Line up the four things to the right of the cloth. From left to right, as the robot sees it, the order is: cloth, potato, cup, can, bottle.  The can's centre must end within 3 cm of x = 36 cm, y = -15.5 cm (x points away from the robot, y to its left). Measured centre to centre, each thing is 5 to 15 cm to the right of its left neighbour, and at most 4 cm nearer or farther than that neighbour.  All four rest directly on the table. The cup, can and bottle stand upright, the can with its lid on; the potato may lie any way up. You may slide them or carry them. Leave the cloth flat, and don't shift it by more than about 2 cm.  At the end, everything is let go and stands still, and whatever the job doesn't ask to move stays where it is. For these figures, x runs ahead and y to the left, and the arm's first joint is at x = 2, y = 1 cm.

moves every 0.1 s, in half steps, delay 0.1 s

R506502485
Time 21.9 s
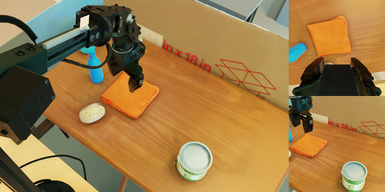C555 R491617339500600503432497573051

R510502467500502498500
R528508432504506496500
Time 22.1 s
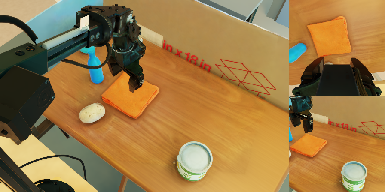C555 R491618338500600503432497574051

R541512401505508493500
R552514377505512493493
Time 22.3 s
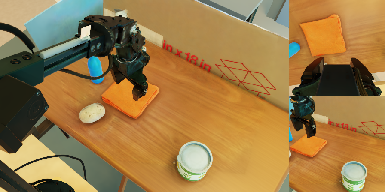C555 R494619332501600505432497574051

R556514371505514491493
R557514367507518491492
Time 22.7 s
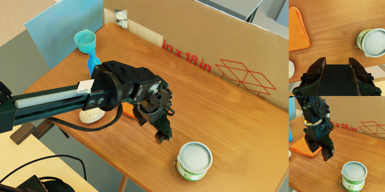C555 R506622309510599509434499575042

R537516399506518495500
R521520437504514500500
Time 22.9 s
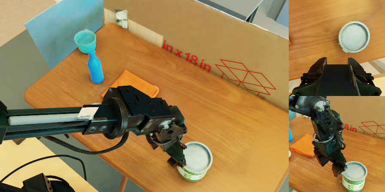C555 R512623298513599511436500577039

R508526467502512502500
R495522489
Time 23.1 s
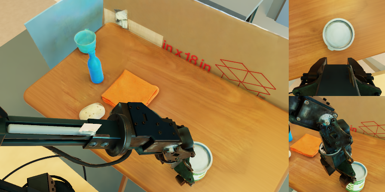C555 R515624293517598512440500580039

R489512493
R489506495
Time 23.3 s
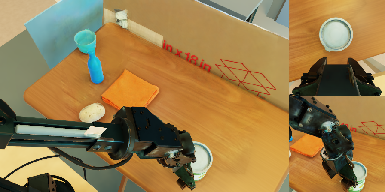C555 R515626292516598512440500580039

R490504497
R490504497
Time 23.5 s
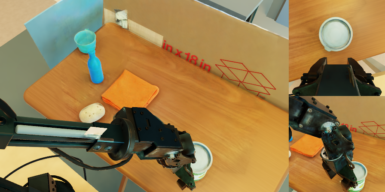C555 R515626292516598512440500580039

R490504497
R492502499
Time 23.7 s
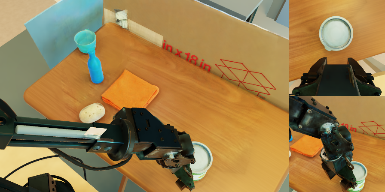C555 R515626292516598512440500580039

R496500498
hold
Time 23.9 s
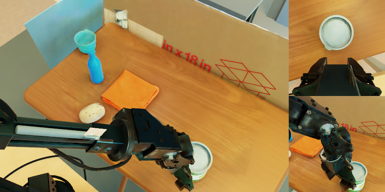C555 R514627292515598512440500580039

hold
hold
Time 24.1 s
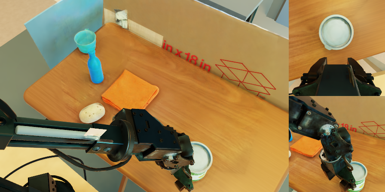C555 R514627292515598512441499580039

hold
R502516502
R502534504
R507542511
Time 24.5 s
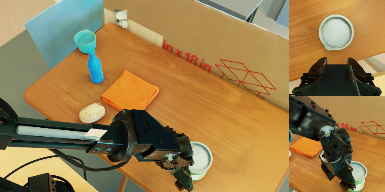C555 R514628292516598512441500581039

R514542518
R529528529
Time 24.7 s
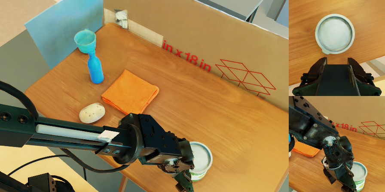C555 R515632292515598512441500581039

R541514538
R558506550
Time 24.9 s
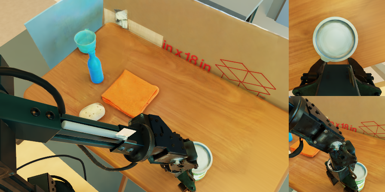C555 R518635294514598512442499581039

R564508553
R567508557
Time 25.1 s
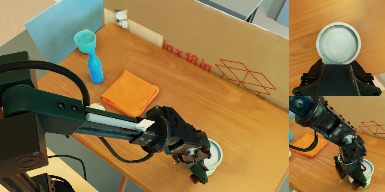C555 R524635299515598513443498582039

R565510557
R552508548
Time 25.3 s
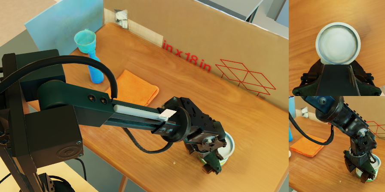C555 R531636304515598514443497582039

R539508538
R519504522
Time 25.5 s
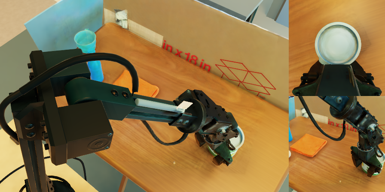C555 R536636308515598514443497582039

R507502511
R501500506
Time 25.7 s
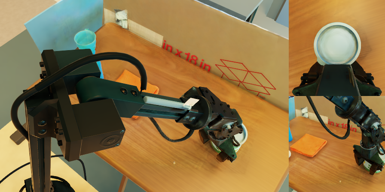C555 R537637309515598514443497582039

R501500506
R501500506
R501500506
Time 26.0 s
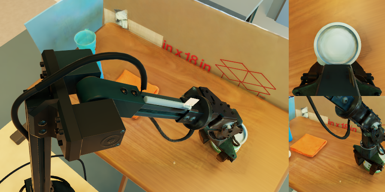C555 R537637309515598514442497582039

R500500504
R498500504
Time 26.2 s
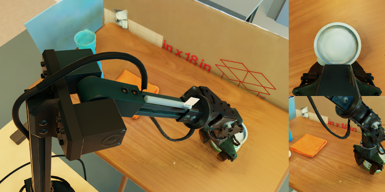C555 R538637309515598513442498581039

hold
hold
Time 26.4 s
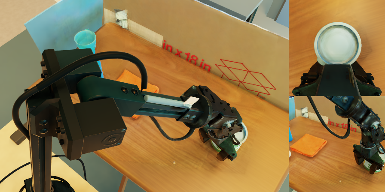C555 R538637310515598513442498581039

hold
hold
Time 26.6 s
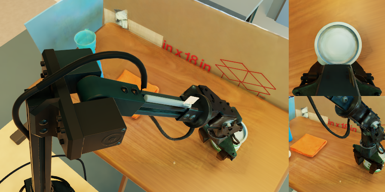C555 R538637310515598513442498581039

R495484494
R488470487
R471448493
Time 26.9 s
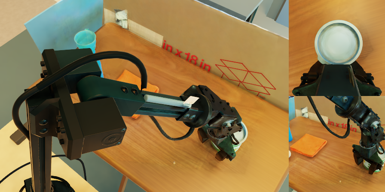C555 R537636309513598513441497581039

R456430501500502498500
R427442535498502502500
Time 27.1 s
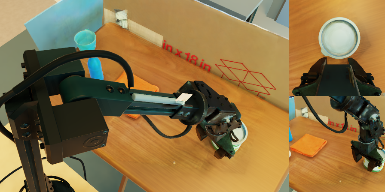C555 R534631309513598512442497582039

R409458567498500502500
R393468585496494504500
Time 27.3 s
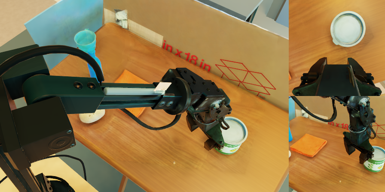C555 R527626313512599511445497584039

R387468589497494506500
R387468589497494506500
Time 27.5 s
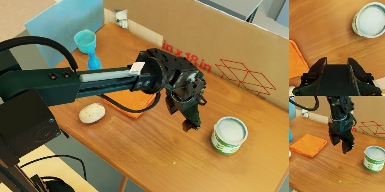C555 R517623321509599510446497584039

R388468591496494504500
R390466591498494504500
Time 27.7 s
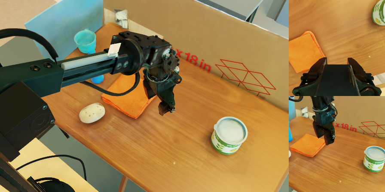C555 R505621329506600507447497585039

R390466591498494504500
R387468589497496506504
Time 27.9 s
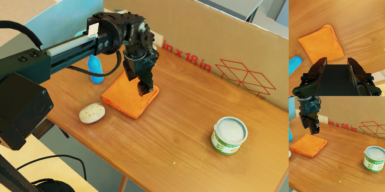C555 R495616338504600507448496585039

R387472589497494506500
R400478578497494506500
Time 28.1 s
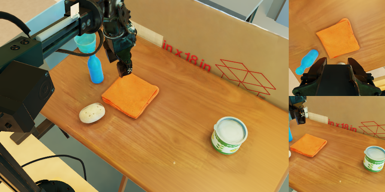C555 R485612347503600506448496585041

R413484566497496506500
R446502540
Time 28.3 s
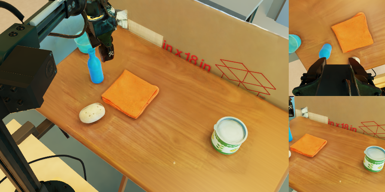C555 R476610354502600505447497585042

R470520522
R489516505
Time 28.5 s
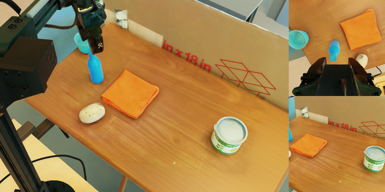C555 R472610358501600504446498584042

R496506502
hold
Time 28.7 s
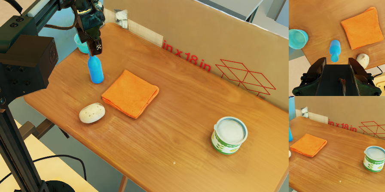C555 R471612358501600503446498584042

hold
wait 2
R498518500
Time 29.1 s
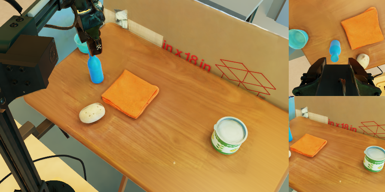C555 R471612358501600503446498584042

R500534500
R500542498
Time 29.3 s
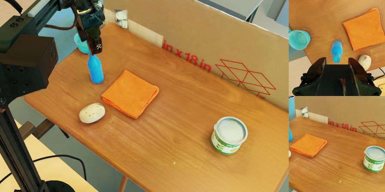C555 R471613359501600505446496584042

R501542494
R502524496498500500460
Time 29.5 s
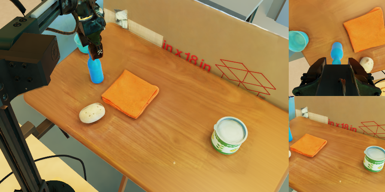C555 R471617359501600505446496584042

R500510496498500500460
R502504498498502500471
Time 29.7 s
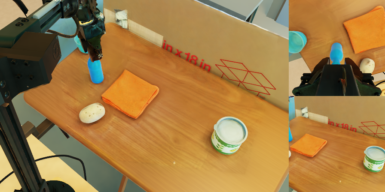C555 R471619359501600504446497584022

R502502498498502500485
R502504496498500500485
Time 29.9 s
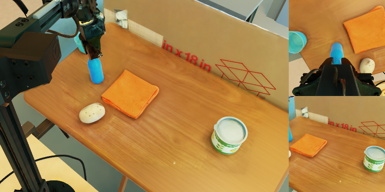C555 R471619359501600504446497584015

R502504498498500500485
R500492498
R500480498
R510460497
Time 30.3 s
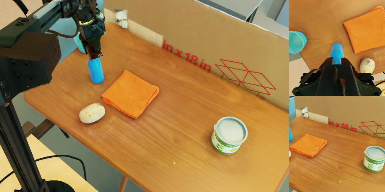C555 R471619358501600503446497584015

R517442494
R521450494
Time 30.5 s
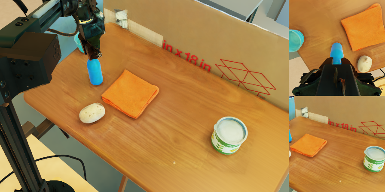C555 R471617357500600500446500584015

R521462494
R517478494
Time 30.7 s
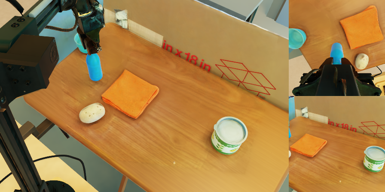C555 R471612357500600501446499584015

R512488499
R506490501
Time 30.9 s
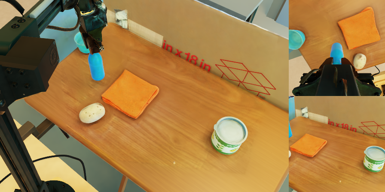C555 R473611356500600501446499584015

R506492501
R506492499
R506492499
R504492500
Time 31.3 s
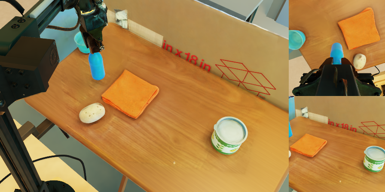C555 R473611356500600501446499584015

R502496500
hold
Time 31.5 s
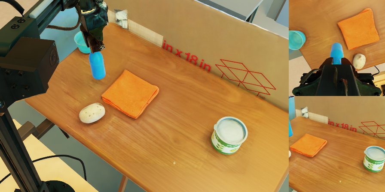C555 R473611356501600502446499584015

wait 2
R506488495
R511474493
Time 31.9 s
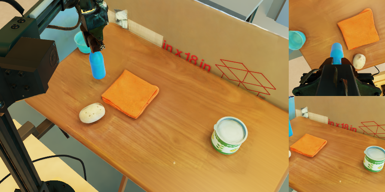C555 R473610356500600502446499584015

R543474467
R570480444
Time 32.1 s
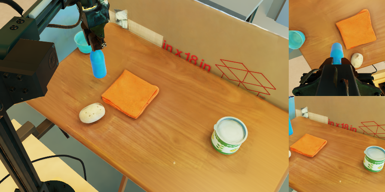C555 R475607355501600502445498584015

R600484420
R613486411500506500490
